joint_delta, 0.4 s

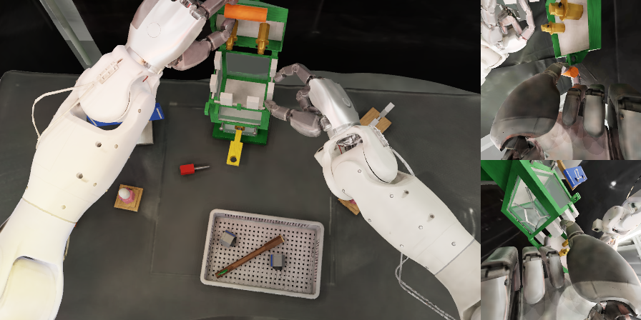R joints 64 -39 14 79 -73 -22 -9, 608 -49 205, 37 79 -49, -93 36 -13, 39, tips -51 -69 200, -48 -118 200, -25 -77 96, -5 -80 91, 13 -87 82. L joints 68 -25 37 62 -120 -25 18, 659 31 378, 60 -70 -39, 49 -6 87, 18, tips -43 82 193, -43 109 194, -25 77 98, -4 79 93, 14 85 83. Camera 237 13 950, 30 0 -95, 1 -100 0

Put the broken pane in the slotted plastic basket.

R500518499484501497503461t504491498i504510497r500500500 L500500500500500500500482t500500500i500500500m500500500r500500500
